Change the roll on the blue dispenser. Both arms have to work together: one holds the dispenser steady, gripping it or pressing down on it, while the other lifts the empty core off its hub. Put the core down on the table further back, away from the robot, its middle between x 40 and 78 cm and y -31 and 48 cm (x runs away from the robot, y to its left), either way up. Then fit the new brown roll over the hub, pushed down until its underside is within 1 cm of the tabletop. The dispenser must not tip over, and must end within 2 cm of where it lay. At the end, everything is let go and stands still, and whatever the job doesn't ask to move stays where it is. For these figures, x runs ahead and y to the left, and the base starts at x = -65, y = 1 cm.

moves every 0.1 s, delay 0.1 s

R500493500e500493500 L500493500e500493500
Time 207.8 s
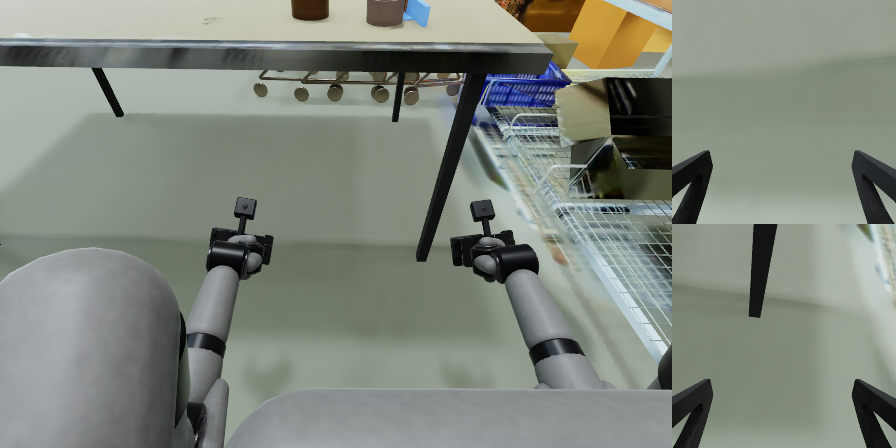C546 R582655385512567574598481501089e571601268 L441654386486567573598521499089e452600269

R499487500e499486500 L500485501e500486501
R499481500e499480501 L500479501e500480501
R499478501e500478501 L500477501e500478501
R499478501e500478501 L500477501e500478501
R500477501e500478501 L500477501e500478501
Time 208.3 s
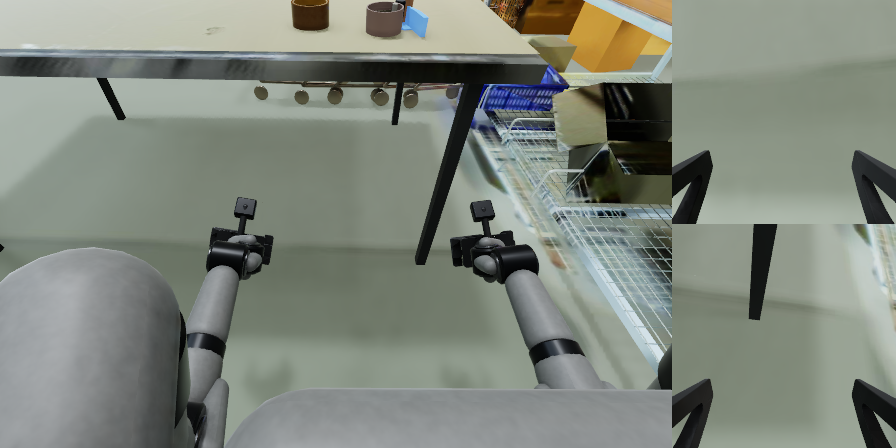C546 R582655384512567573598481501089e571602268 L441654386486567573598521499089e452601269

R500477501e500478500 L500477501e500478500
R499477501e499478500 L500477501e500478500
R499477501e499478501 L500478501e500478500
R499478501e500478501 L500478500e500478500
R499478500e500478501 L500478500e500478500
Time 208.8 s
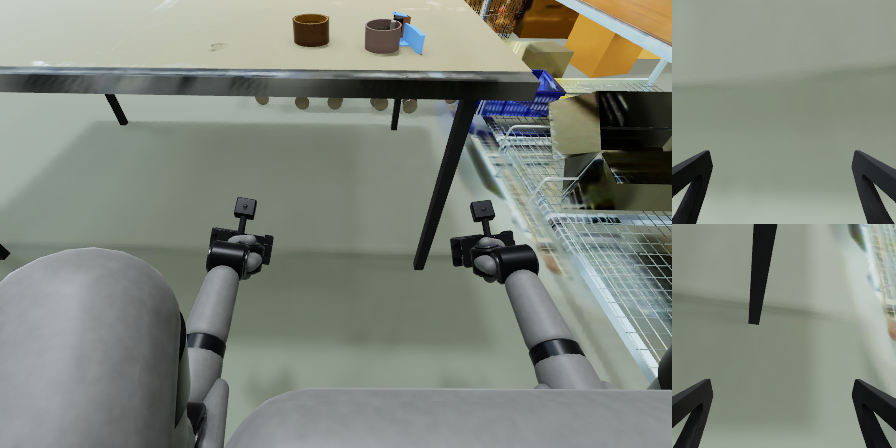C546 R582655384512567573598481501089e571602268 L441654386486567573598521499089e452601269

R500478501e500478501 L500478500e500478500
R500478501e499478501 L500478500e500478500
R499477501e499478501 L500478500e500478500
R499477501e500478501 L500478500e500478500
R500478501e500478501 L500478500e500478500
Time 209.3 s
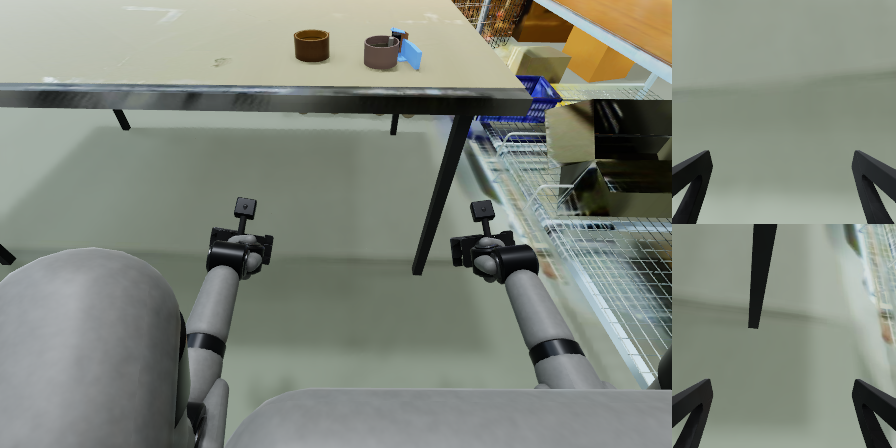C546 R582655384512567573598481501089e571602268 L441654386486567573598521499089e452601269

R499478501e500478501 L500478500e500478500
R499477501e500478501 L500478501e500478500
R500477501e500478501 L500478501e500478501
R499477501e499478501 L500478500e500478500
R499477501e499478501 L500478500e500478500
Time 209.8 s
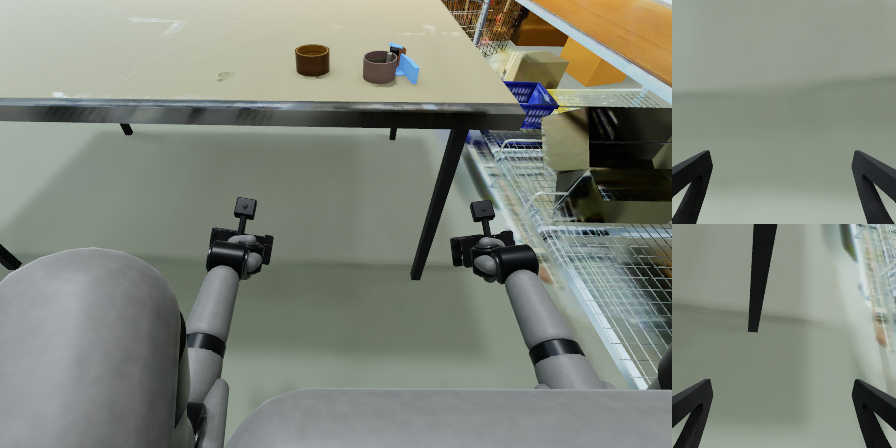C546 R582655384512567573598481501089e571602268 L441654386486567573598521499089e452601269

R499477501e500478501 L500478500e500478500
R499478501e500478501 L500478500e500478500
R499478501e500478501 L500478500e500478500
R500477501e499478501 L500478500e500478500
R499477501e499478501 L500478500e500478500
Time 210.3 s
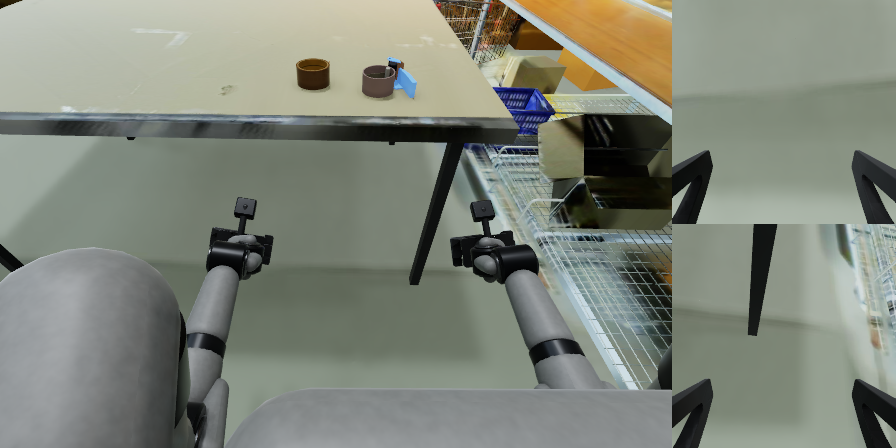C546 R582655384512567573598481501089e571602268 L441654386486567573598521499089e452601269

R499477501e500478501 L500478500e500478500
R500478501e500478501 L500478500e500478500
R500478501e500478501 L500478500e500478500
R499477501e499478501 L501479500e500478500
R499477501e499478501 L500478500e500478500
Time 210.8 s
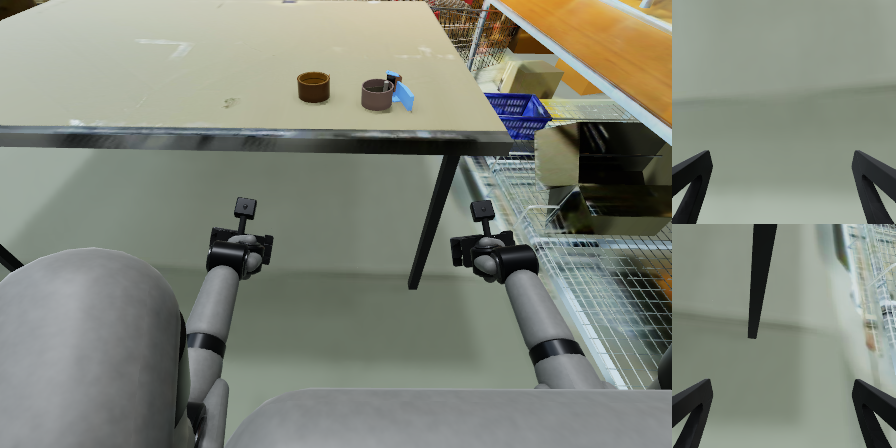C546 R582655384512567573598481501089e571602268 L441654386486567573598521499089e452601269

R499477501e500478501 L501478500e500478500
R499478501e500478501 L501478500e500478500
R500478501e500478501 L501479500e500478500
R500477501e500478501 L501479500e500478500
R499477501e500478501 L501478500e500478500
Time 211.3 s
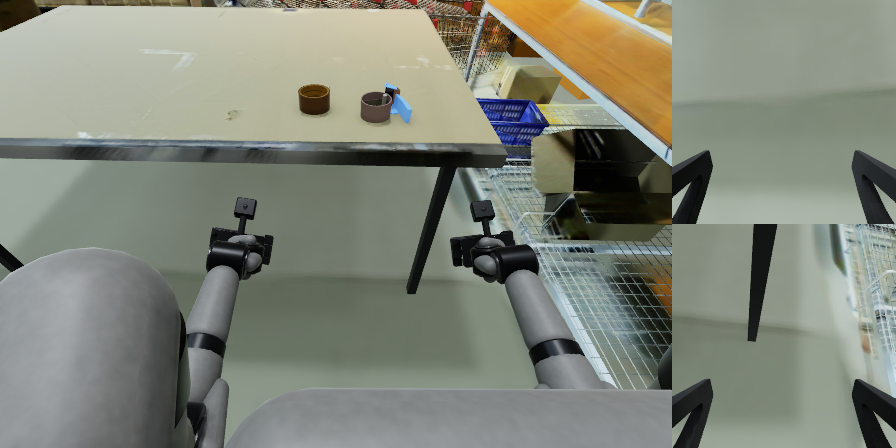C546 R582655384512567573598481501089e571602268 L441654386486567573598521499089e452601269

R499477501e499478501 L500478500e500478500
R499477501e499478501 L501479500e500478500
R499477501e500478501 L501479500e500478500
R499478501e500478501 L501479500e500479500
R500478501e499478501 L501478500e500479500
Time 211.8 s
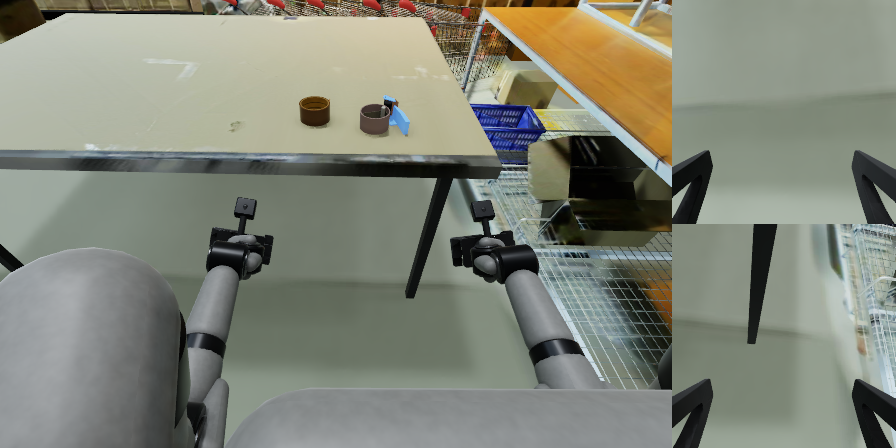C546 R582655384512567573598481501089e571602268 L441654386486567573598521499089e452601269

R499477501e499478501 L501479500e500478500
R499477501e500478501 L501479500e500478500
R500478501e500478500 L501478500e500478500
R500478501e499478501 L501478500e500478500
R499477501e500478501 L501478500e500478500
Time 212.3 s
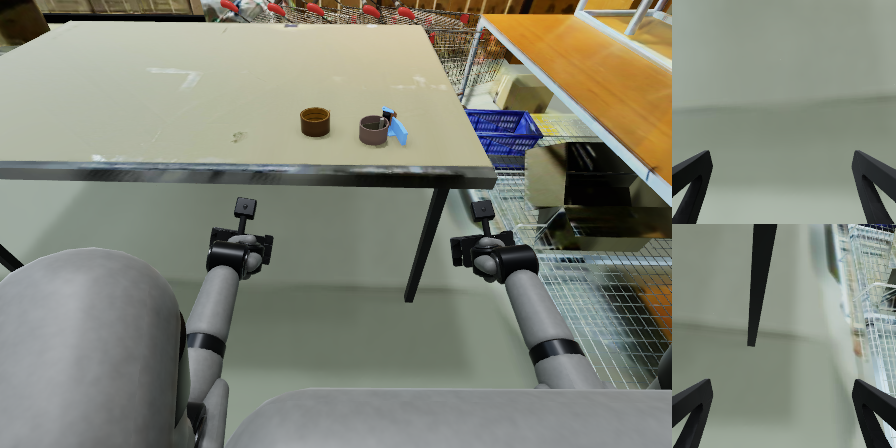C546 R582655384512567573598481501089e571602268 L441654386486567573598521499089e452601269

R499477501e500478501 L500478500e500478500
R499477501e500478501 L500479500e500478500
R500477501e499478501 L501479500e500478500
R500477501e499478501 L501478500e500478500
R499478501e500478501 L501478500e500478500
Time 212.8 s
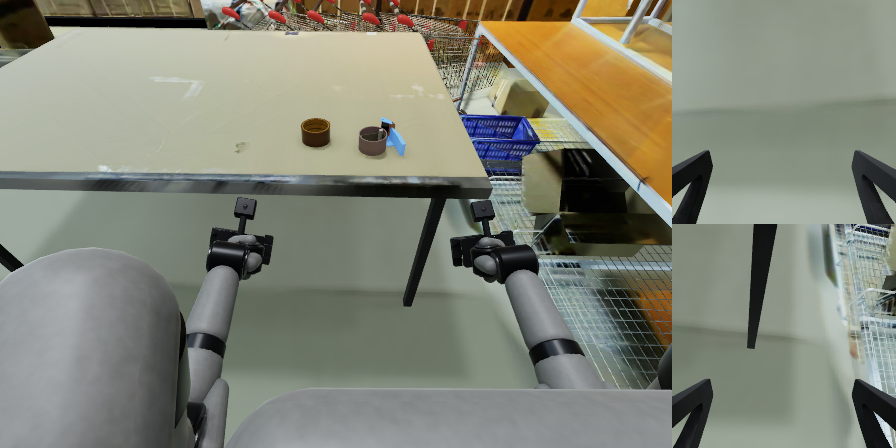C546 R582655384512567573598481501089e571602268 L441654386486567573598521499089e452601269

R500478500e500478500 L501478500e500478500
R499477501e500478501 L501479500e500478500
R499478501e499478501 L501479500e501478500
R499478501e499478501 L501478500e501478500
R499477501e500478501 L501479500e500478500
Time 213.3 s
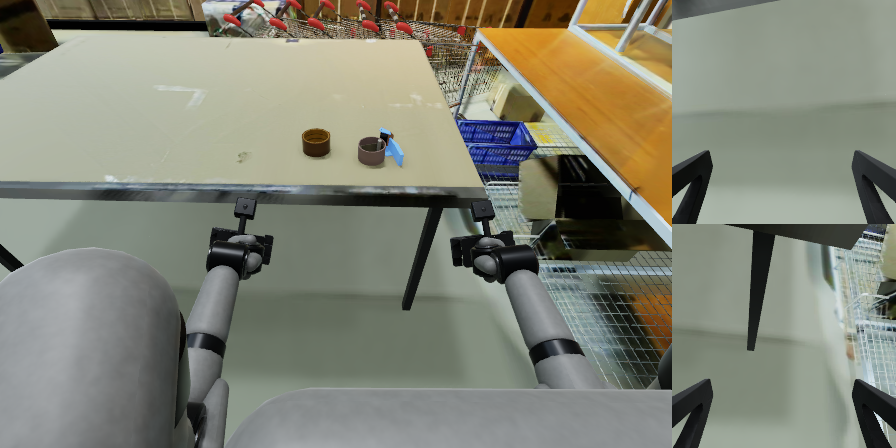C546 R582655384512567573598481501089e571602268 L441654386486567573598521499089e452601269

R500477501e500478500 L500478500e500478500
R500483501e500484501 L500484500e500484500
R499491501e500491501 L500491500e500491500
R499496501e499496501 L500497500e500496500
R499497501e499498501 L501498500e500498500
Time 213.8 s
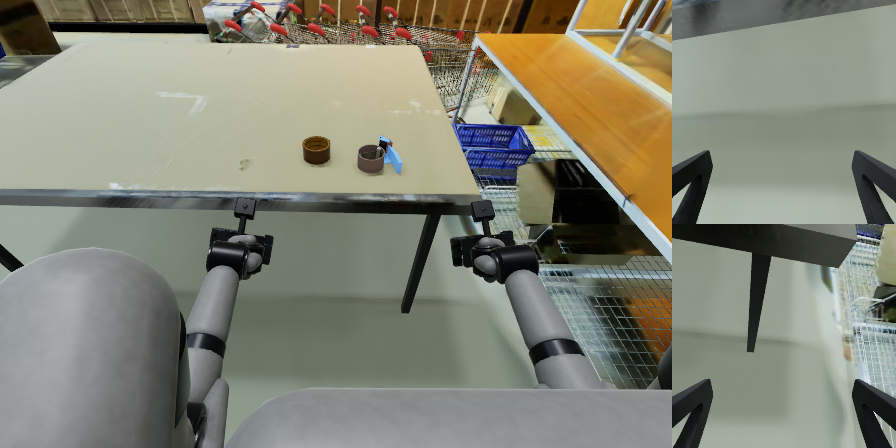C546 R582655384512567573598481501089e571602267 L441654386486567573598521499089e452601269

Re499498501 Le500498500
Re500498501 Le500498500
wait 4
R489496494500498501460 L504496495498503500460
R478493489501496502460 L508493491495507501460
R462490479502494503463 L514490484492512501460
R455492469501493503483 L517490477489515501468
